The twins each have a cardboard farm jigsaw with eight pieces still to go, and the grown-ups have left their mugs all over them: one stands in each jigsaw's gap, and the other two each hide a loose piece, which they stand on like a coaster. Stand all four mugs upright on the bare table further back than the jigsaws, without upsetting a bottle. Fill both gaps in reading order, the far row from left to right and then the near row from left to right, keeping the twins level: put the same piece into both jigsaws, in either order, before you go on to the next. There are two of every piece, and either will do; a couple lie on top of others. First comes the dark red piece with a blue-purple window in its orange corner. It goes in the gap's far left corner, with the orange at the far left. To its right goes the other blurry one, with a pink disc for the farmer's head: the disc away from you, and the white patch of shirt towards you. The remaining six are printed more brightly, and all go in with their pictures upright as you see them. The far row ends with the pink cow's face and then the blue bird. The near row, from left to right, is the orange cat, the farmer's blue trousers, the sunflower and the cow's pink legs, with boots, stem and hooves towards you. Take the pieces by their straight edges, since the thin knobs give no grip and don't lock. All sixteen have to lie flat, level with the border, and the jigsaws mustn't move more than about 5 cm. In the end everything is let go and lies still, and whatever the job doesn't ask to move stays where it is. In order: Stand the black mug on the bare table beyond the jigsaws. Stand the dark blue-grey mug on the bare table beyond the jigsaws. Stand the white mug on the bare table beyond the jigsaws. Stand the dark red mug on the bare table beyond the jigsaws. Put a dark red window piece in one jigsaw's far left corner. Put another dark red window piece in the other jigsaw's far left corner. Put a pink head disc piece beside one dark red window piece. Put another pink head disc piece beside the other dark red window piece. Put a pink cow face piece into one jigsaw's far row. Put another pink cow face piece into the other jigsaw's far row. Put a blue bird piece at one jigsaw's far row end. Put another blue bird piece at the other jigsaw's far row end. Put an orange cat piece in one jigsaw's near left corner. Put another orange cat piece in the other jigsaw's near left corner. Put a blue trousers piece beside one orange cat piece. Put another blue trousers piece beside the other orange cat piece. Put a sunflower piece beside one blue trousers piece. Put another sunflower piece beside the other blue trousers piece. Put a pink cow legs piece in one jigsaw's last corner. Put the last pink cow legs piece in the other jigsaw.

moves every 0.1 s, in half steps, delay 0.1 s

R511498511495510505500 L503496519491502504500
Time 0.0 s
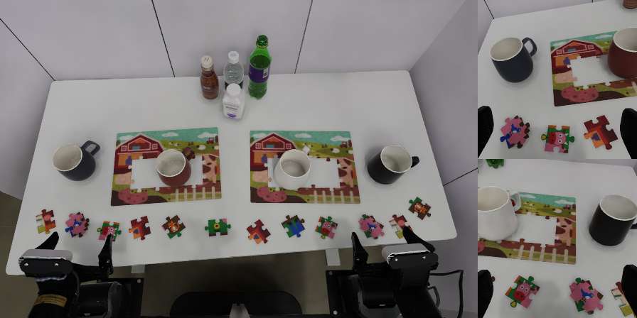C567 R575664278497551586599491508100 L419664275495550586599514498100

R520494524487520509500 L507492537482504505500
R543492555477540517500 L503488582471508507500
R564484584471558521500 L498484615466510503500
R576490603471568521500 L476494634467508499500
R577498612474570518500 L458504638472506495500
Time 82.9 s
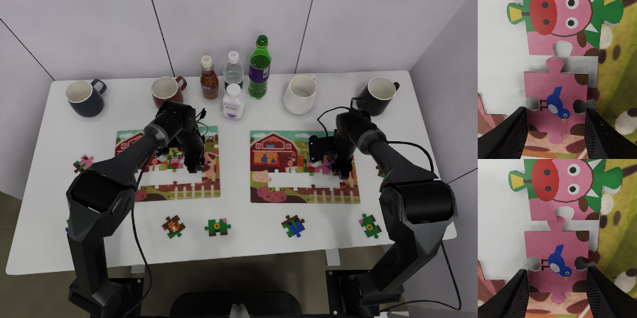C567 R572711333510599493502507600043 L473710334511599489498511599043

L495506496
L495504496
L497504497
L497504497
L497504497
L497504497
L497504497
L497504497
L496504499
L497504497
L497504497
R498500499 L496504499
L496504499
R493500502 L491504502
R491502504501502498490 L487504503
R490502508 L482504505500500500490
R490504508 L479504509
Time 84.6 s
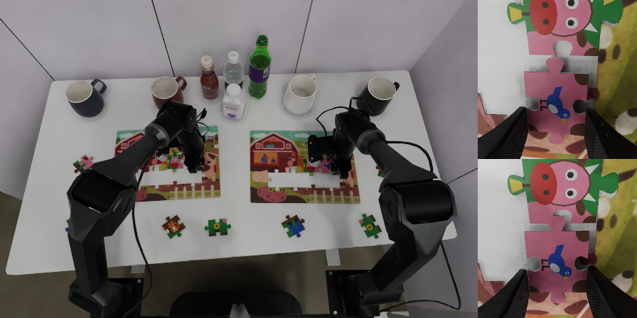C567 R571710333510599493501506600043 L473710334510599489498511599043

R494504507 L477504508
R497504503 L477504510
L481504509
L486506507
L486506507
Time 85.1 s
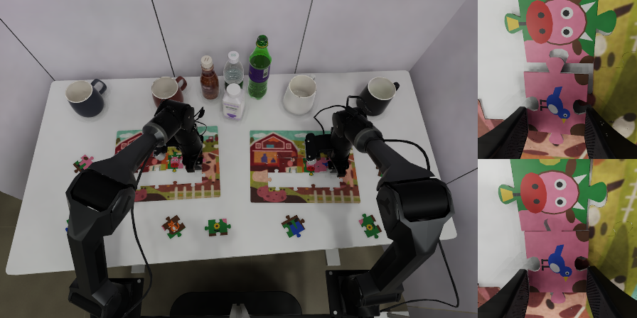C567 R570711335510599494502506600043 L472710335510599489499511599043

L486504507
L486504507
L486504507
L486506507
L488506507
L486504507
L486504507
L488506507
L488506507
L486504507
L488504505
L488504505
L489504503
L489504503501494502490
L489504503
L489504503
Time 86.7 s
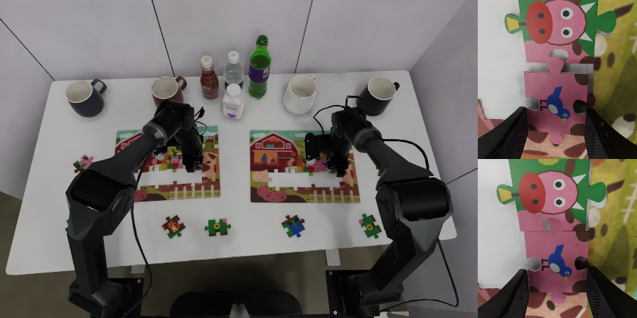C567 R570711335510599494502506600043 L472710335510599489498512599043

L489504503
L489504503
L489504503
L489504503
L489504503
L489504501
L489504503
L489504503
L489504503
L489504503
L489504503
L489504503
L487506503
L486508505
L484508506
L484506506
L484506506
L484508506
L484508506
L484506506
L484506506
L484506506
L484508506
L484508506
L484506506
L484506506
L484506506
L484508506
L486506505
L486506505
L489504503
L489504503
L489504503
L489504503
L489504503
L489504503
L489504503
L489504503
L489504503
L489504503
L489504503
L489504503
L489504503
L489504503
L489504503
L489504503
L489506503
L484506504
L482506505499500502490
L482506505
L484506506
L484506506
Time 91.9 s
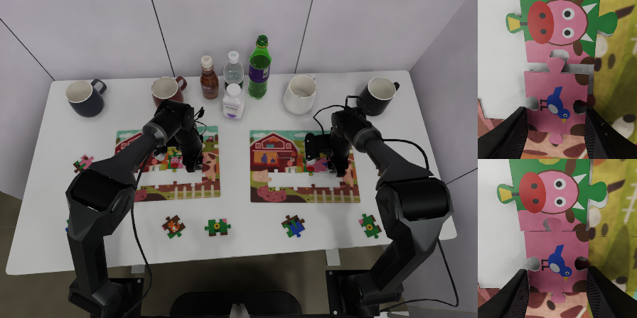C567 R570711335511599494502506600043 L472710335510599489497512599043

L484506506
L484506506
L484506506
L484506506
L484506506
L484506506
L484506506
L484506506
L484506506
L484506506
L486506505
L486506505
L488506505502496501490
L493506504
L491506504
L491506504
L490506506
L491506504
L490506506
L491506504
L491506504
L491506504
L491506504
L490506506
L491506504
L491506504
L490506506
R500500500502500501514 L491506504502496501514
R500500500502500501514 L491506504502496501514
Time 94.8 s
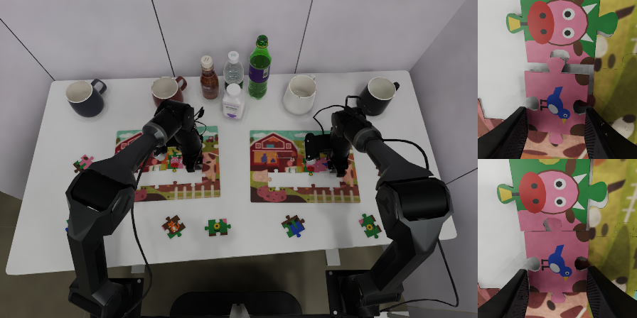C567 R570711335511599494502506600045 L472710335510599489497512599044

R499498502502500501509 L490506506502496501510
R499500504 L494508509
R499500504 L494506509
R499500504 L494506509
R499490502 L494498509
R499480502 L494488507504498499500
R499480502 L494488507
R499482504 L494490509
R499482504 L494490509
R499482504 L494490509
R499484504 L495490509
R499484504 L495490509
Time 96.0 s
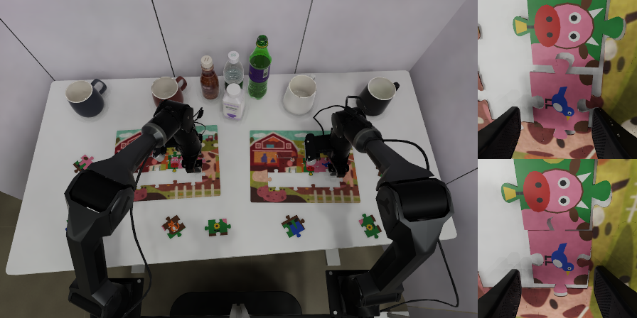C567 R570710334511599493502507600055 L471710334510599488496512599055

R499486504 L496490507
R499490504 L498490508
R499494504 L500490506
L503490505
L503492505
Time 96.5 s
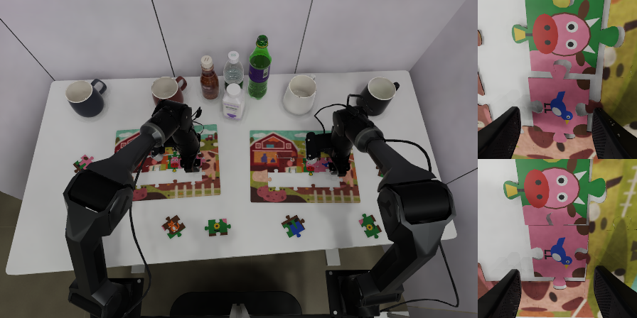C567 R570709334511599494503506600055 L470710334510599489495512599055

L505492504
L505492504
L504492501
L504492501
L503492503
L503494503
L503494503
L505494504
L503494503
L503496503
L503496503
L503498503
L501498502
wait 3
L500492500504500499500
L499484502507500498500
L501476502511500499493
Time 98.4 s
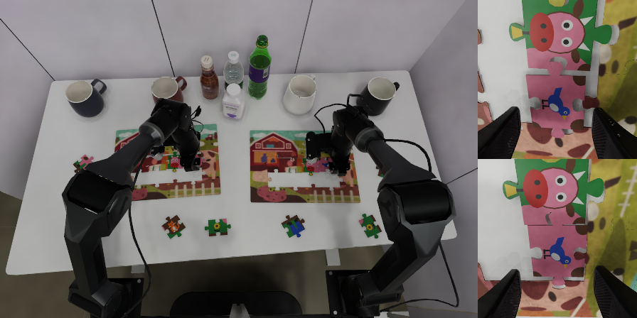C567 R570708335511599494502506600055 L470709336510599491495509599055

L504474499511500499493
L519486499511500507469
L532498498510504509472
L528504497506504508485
L515506498
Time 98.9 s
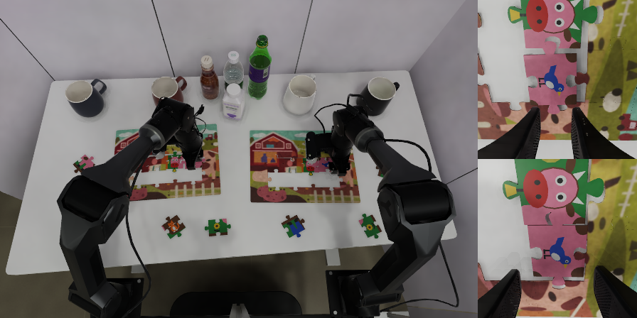C567 R570708335511599494502506600055 L474704337509600500497500600022

L504508499
L501510498
L501510496
L501510496
L503508497
L501508496
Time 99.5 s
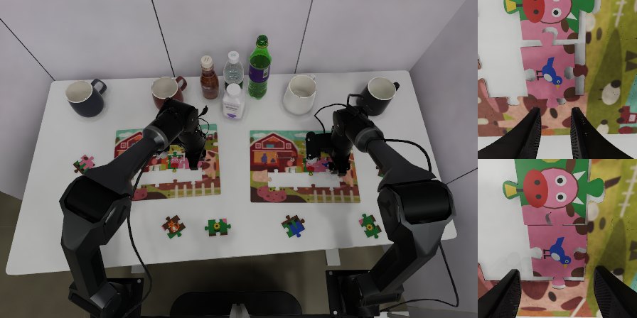C567 R570708335511599494502506600055 L474704337508600501497500600022

L501506498
hold
hold
hold
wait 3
L506506500498500506484
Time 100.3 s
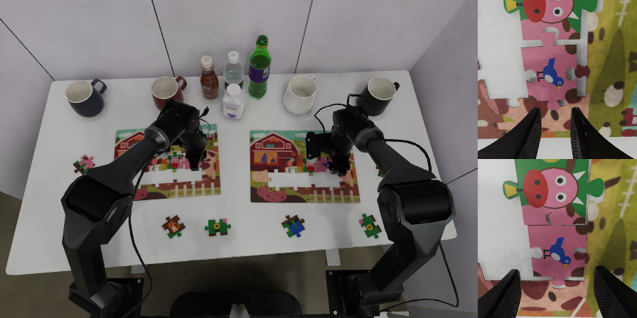C567 R570708335511599494502506600055 L474705337508600500497500600022

L510512501496506507484
L508510502496506505494
L504502499
hold
L499496498
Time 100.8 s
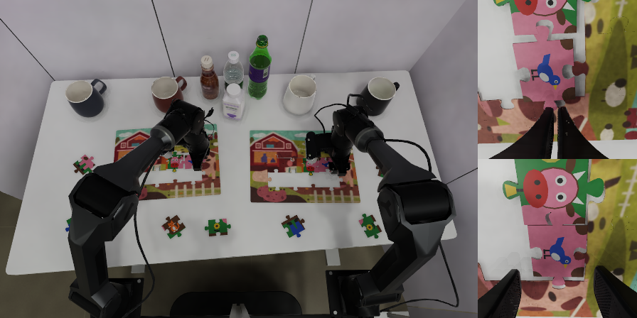C567 R570708335511599494502506600055 L476707337506600499499501600002

L499496498
L497496497
L499496498
hold
hold
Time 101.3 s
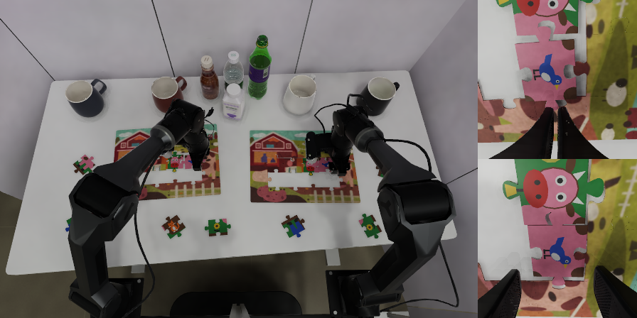C567 R570708335511599494502506600055 L476707337506600499499502600002

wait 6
L504506499501502502500
L504504499
L504504499
hold
hold
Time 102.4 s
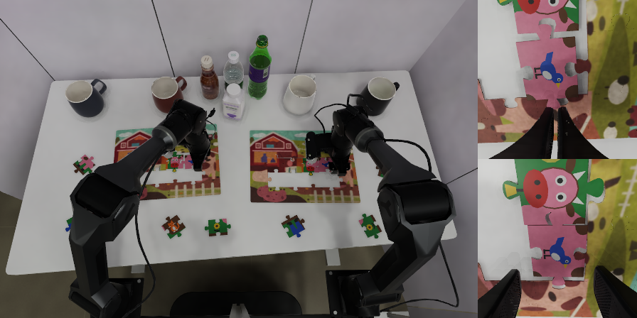C567 R570708335511599494502506600055 L476707336504600498501502600002

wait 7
L506506502501500504500
L508512502500506506500
L508510502501506504500
L504504501
hold
hold
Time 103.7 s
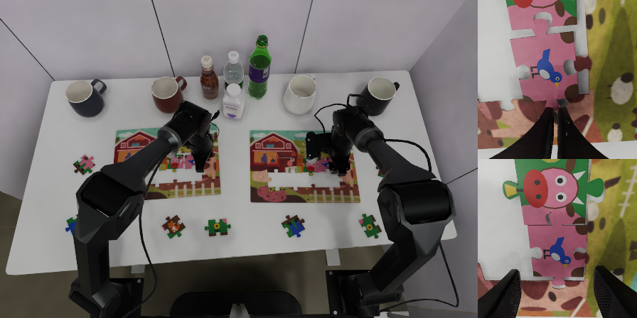C567 R570708335511599494502506600055 L477709337502600499504501600002

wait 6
L501500498501500504500
L501502498501502504500
hold
L501502496
L501502496
L501502496
L499502496
hold
hold
hold
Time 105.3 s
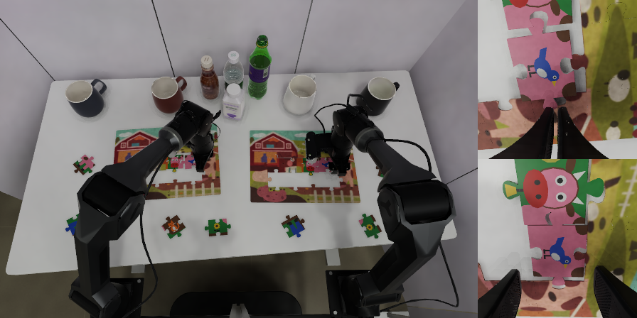C567 R570708335511599494502506600055 L477709337501600499505501600002

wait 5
L501504498
L501504496499500504500
L501512496
L501518496
L501516498
L500514500
L499512502
